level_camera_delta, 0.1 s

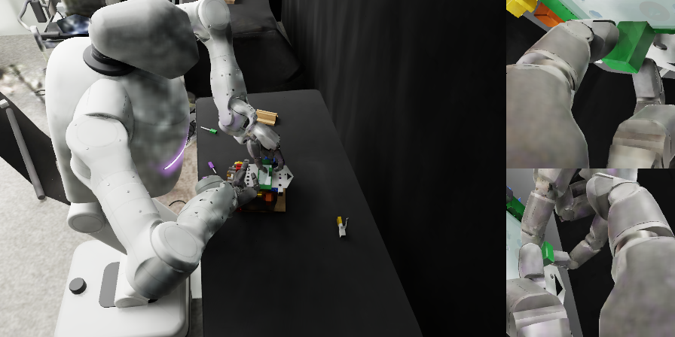R -16 858 806, 8 1 100, -30 -95 3, 48, tips -51 -67 200, -48 -125 200, -24 -78 97, -5 -82 91, 16 -87 80. L 60 915 854, 12 85 -51, 99 -7 12, 19, tips -44 80 195, -42 106 194, -25 77 99, -5 79 94, 14 83 85. Camera 1058, 0 73 69, 100 0 0

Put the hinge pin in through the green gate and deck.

R500500500500500500501t500500500i500500500l500500500 L500494504500499500503t500500500i500500500
